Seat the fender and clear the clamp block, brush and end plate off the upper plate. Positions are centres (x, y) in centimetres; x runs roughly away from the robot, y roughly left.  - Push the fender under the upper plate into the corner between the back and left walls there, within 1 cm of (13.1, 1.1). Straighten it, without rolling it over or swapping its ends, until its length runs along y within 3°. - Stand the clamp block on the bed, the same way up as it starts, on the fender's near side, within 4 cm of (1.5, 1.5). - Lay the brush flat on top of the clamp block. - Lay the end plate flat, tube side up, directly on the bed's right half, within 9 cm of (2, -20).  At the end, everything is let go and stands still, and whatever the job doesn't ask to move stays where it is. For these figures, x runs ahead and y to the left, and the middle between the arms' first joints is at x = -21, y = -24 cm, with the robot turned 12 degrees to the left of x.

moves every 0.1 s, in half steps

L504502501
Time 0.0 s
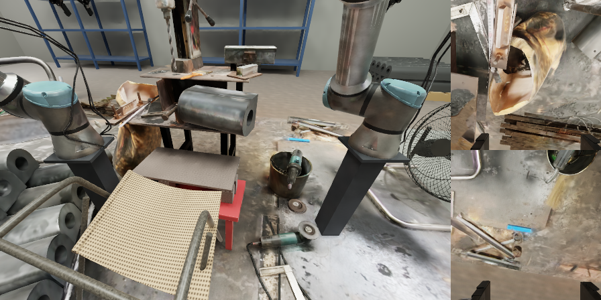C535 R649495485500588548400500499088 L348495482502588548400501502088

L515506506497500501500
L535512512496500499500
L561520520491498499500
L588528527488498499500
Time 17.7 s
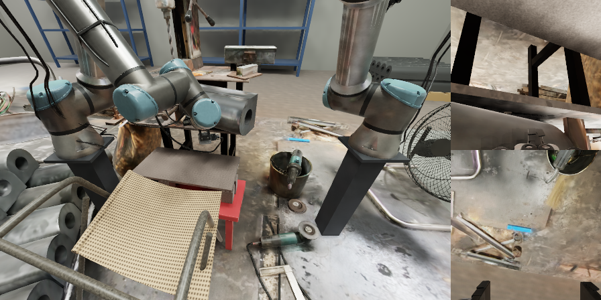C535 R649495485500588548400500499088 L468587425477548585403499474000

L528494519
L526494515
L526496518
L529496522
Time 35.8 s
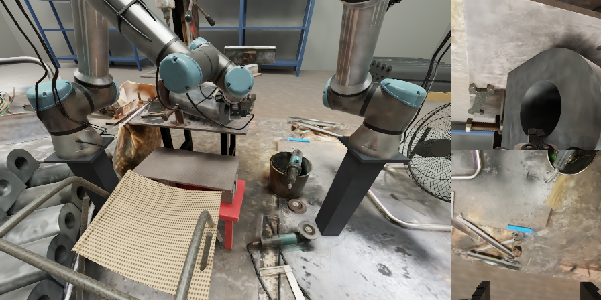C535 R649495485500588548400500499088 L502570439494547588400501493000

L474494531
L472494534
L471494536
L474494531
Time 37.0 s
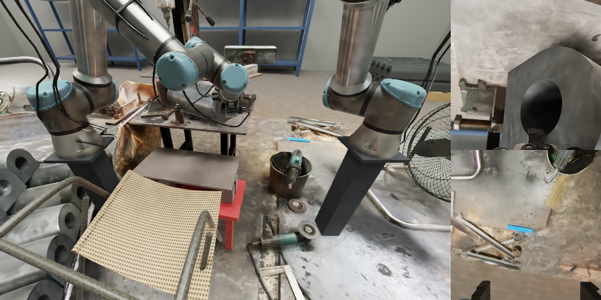C535 R649495485500588548400500499088 L499569443493547588400501491000

L492490502
L492488497
L495486494
L497488493
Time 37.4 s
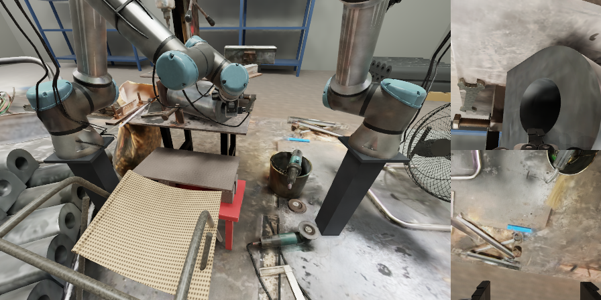C535 R649495485500588548400500499088 L498569442492547588400500491000

L500490493
L503492492
L503494492
L505494493
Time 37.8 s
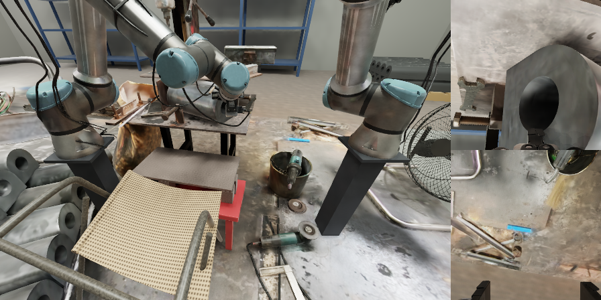C535 R649495485500588548400500499088 L498568441492547588400500491000

L503496495
L509492494
L513490492
L512490494
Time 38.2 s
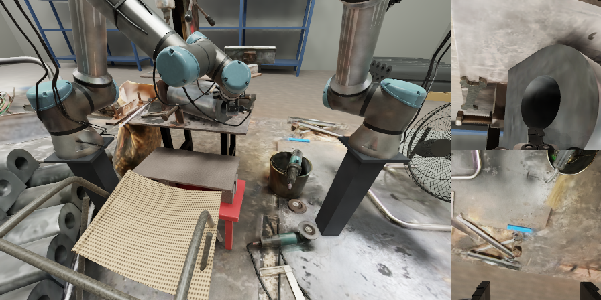C535 R649495485500588548400500499088 L499567441492547588400500491001

L509494497
L504498501
L503500502
L500500500
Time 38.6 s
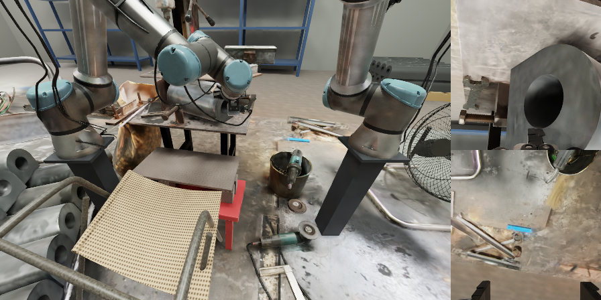C535 R649495485500588548400500499088 L500566440492547588400500491001

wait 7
L504506508
L509512516
L513518523
L516524530502502501500
L508522530
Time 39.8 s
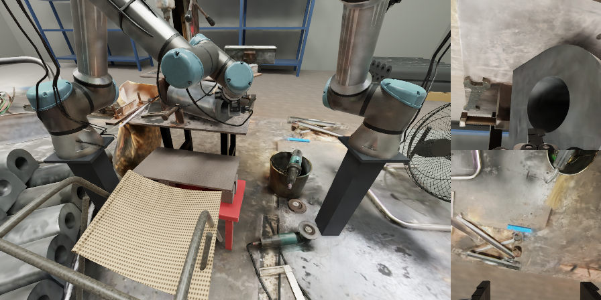C535 R649495485500588548400500499088 L501568442492547588400500491001

L501518530
L495512525
L490508522
L489506519
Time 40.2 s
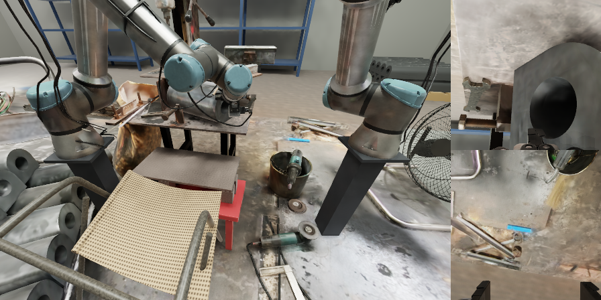C535 R649495485500588548400500499088 L501570445493547588400500492000

L489504519
L489502519
L488500518
L485500521
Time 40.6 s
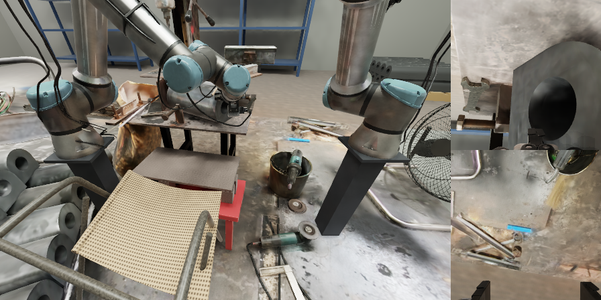C535 R649495485500588548400500499088 L501570446493547588400501492000

L481498524
L479498524
L475498526
L474498528
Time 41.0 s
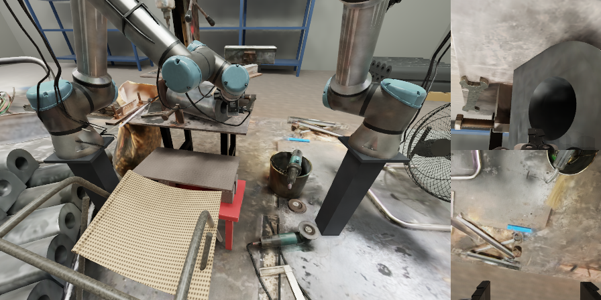C535 R649495485500588548400500499088 L500570447494547588400501492000

L474498528
L470496533
L467496533501496503500
L471496531
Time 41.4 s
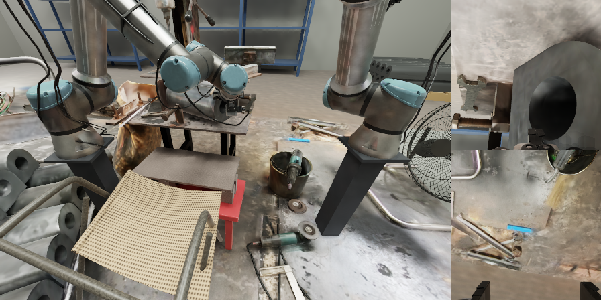C535 R649495485500588548400500499088 L499570448494547588400501492000

L467496533
L466496535
L474496528
L472496530
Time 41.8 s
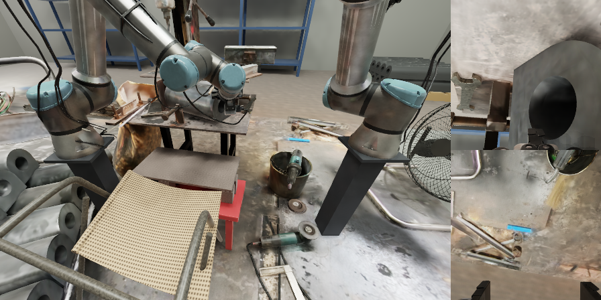C535 R649495485500588548400500499088 L498570449493547588400501492000

L467496533
L466496535
L472496530501496503500
L472496530
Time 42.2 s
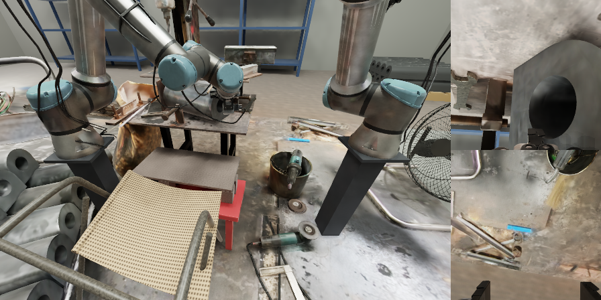C535 R649495485500588548400500499088 L496570451493547588400501491000

L467496533
L466496535
L470496533
L466496535
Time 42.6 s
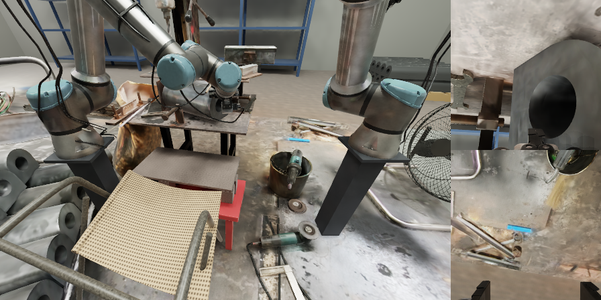C535 R649495485500588548400500499088 L494569453492547588400501491000

L469496535
L474496528
L472496530501496503500
L470496530
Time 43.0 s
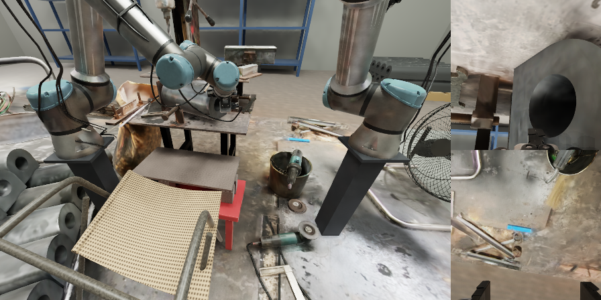C535 R649495485500588548400500499088 L493569454492547588400501491000

L470494530
L475492519
L483490508
L500488490
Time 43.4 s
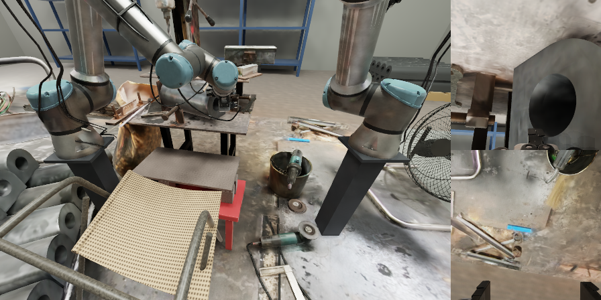C535 R649495485500588548400500499088 L491569456491547588401501490000

L502488487
L512476472502498501540
L523464460500498500540
L520448439496496502540
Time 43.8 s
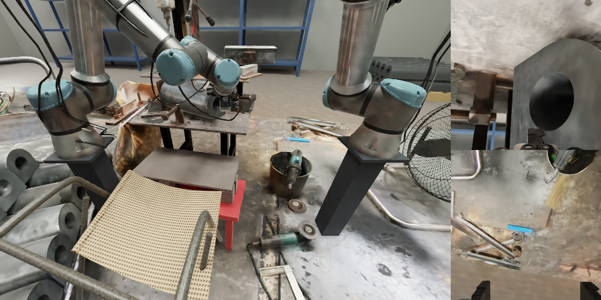C535 R649495485500588548400500499088 L492567453490547588401500489008

L514434420491492503540
L494426406484488509540
L477422396479484510540
L461420391475480512540
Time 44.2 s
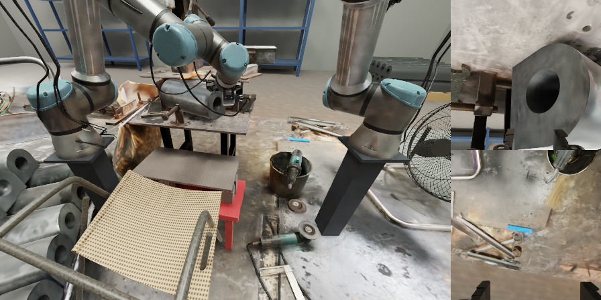C535 R649495485500588548400500499088 L492559442485551584401496485048

L453418388475478512540
L462436413480482511527
L473454440487488505512
L484472467492494504500
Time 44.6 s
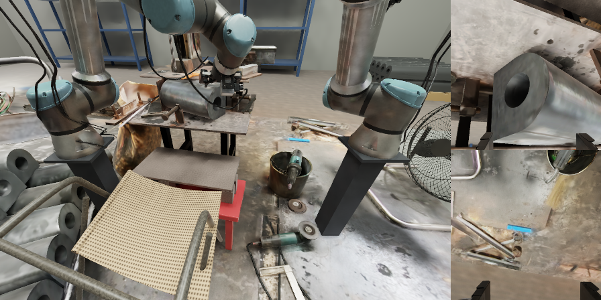C535 R649495485500588548400500499088 L488551431476558578403490478081

L492486483
L500500500500500500500
L500500500
hold
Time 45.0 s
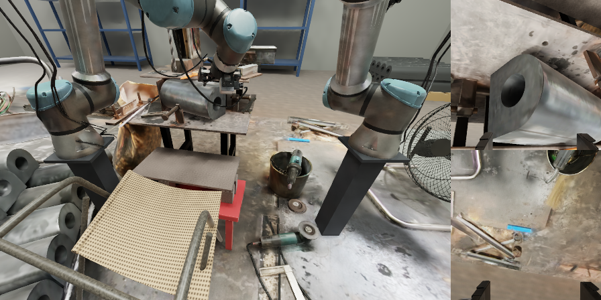C535 R649495485500588548400500499088 L487550430476558578403490477082

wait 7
L499512504
L498546513
L494592527
L484642545
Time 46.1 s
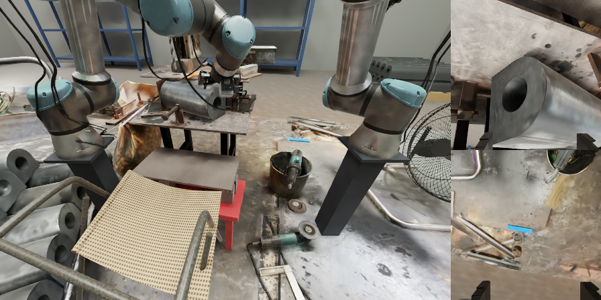C535 R649495485500588548400500499088 L487555432476558578403490478082

L469680559499498502500
L455698569
L443696572
L438674569
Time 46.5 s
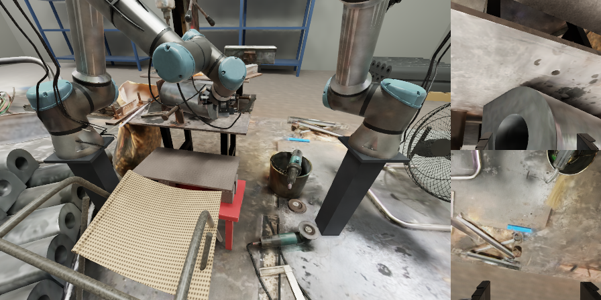C535 R649495485500588548400500499088 L484574438476558578403490477082

L445636555
L460590538
L472554522
L484528513
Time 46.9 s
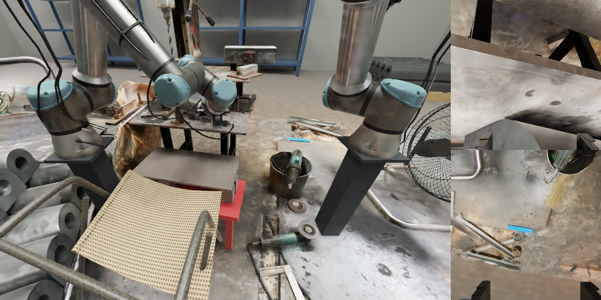C535 R649495485500588548400500499088 L478589444476558578403490477082

L491514506
L495508504
L498506503
L499504502
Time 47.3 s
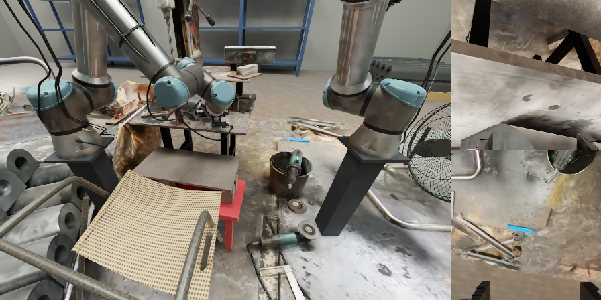C535 R649495485500588548400500499088 L477591445475558577403490477082

hold
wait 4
L504498508
L508496517
L510494521
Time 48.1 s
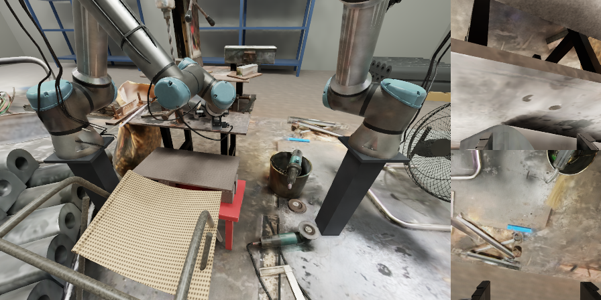C535 R649495485500588548400500499088 L477591445475558577403489477082

L511494522
L512496521
L514496519498498499500
L517496521498496499500
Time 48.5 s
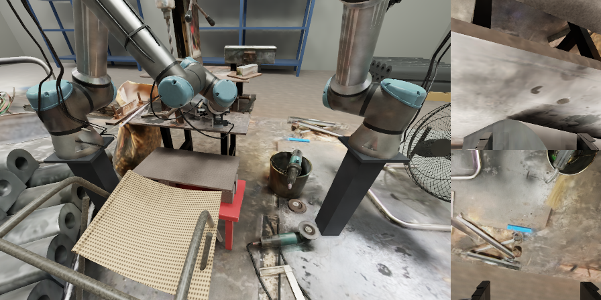C535 R649495485500588548400500499088 L478591448475558577403489477082

L520498524498492499500
L525496527500490500500
L527496531500488500500
L532496539500486500500
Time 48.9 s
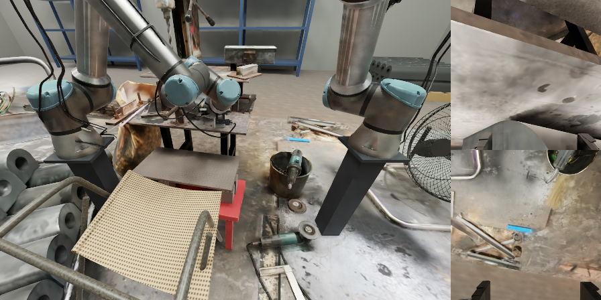C535 R649495485500588548400500499088 L479591449473559576404489475083

L533496540501486498500
L528496536501488498500
L527498535501488498500
L531496543501486498500
